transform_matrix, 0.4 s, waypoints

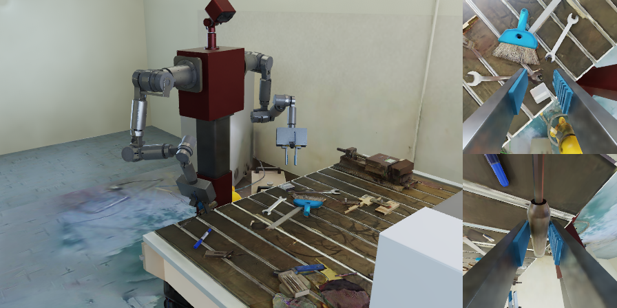R 169 -299 76, -4 42 -91, -100 -7 1, 23. L 296 197 156, 24 -38 -90, -82 -57 2, 33. Base. Camera 1164 -1462 873, -56 76 -34, 81 59 0
right matrix: 0.064 -0.997 -0.038 0.169 -0.906 -0.074 0.417 -0.299 -0.419 0.008 -0.908 0.076; gripper: 0.023
left matrix: 0.514 -0.825 0.235 0.296 -0.734 -0.565 -0.376 0.197 0.443 0.021 -0.896 0.156; gripper: 0.033
base: 0.000 0.000 0.000

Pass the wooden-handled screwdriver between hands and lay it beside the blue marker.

right matrix: 0.067 -0.997 -0.046 0.160 -0.902 -0.080 0.424 -0.314 -0.426 0.013 -0.905 0.034; gripper: 0.012
left matrix: 0.696 -0.646 0.314 0.309 -0.579 -0.763 -0.287 0.292 0.425 0.018 -0.905 0.158; gripper: 0.032
base: 0.000 0.000 -0.001
